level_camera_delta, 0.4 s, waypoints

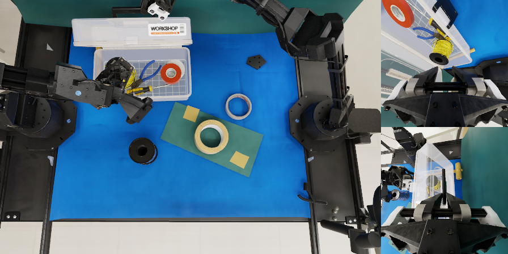R -107 552 439, -66 74 -11, -2 13 99, 10. L -210 658 279, -19 83 52, -66 28 -70, 42. Camera 793, 4 98 20, 100 -4 0

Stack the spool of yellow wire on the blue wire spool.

R500501500501500500490 L492514510500500503501
